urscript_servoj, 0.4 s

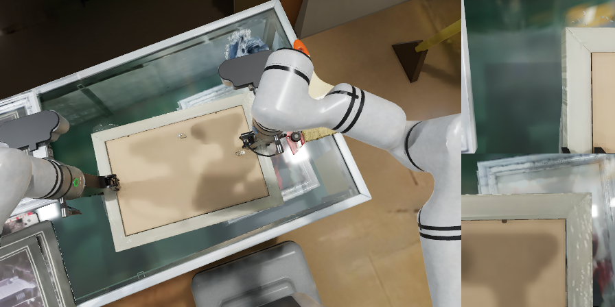R joints 88 75 -128 -61 -86 -101 236, 382 -117 31, 0 0 -100, -8 -100 0, 25. L joints -78 -65 125 54 83 100 -204, 404 210 32, -1 -9 -100, -10 -99 9, 27. Camera 248 1 755, 18 -7 -98, -36 -93 0
servoj([1.5338, 1.3052, -2.2279, -1.0697, -1.5036, -1.7632, 4.1242]) # right
rq_move(154) # right
servoj([-1.3556, -1.1430, 2.1794, 0.9503, 1.4455, 1.7497, -3.5524]) # left
rq_move(142) # left

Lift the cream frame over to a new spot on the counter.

servoj([1.5314, 1.3042, -2.2252, -1.0717, -1.5003, -1.7587, 4.1246]) # right
rq_move(172) # right
servoj([-1.2703, -1.1157, 2.1167, 0.8622, 1.3704, 1.7395, -3.4211]) # left
rq_move(186) # left
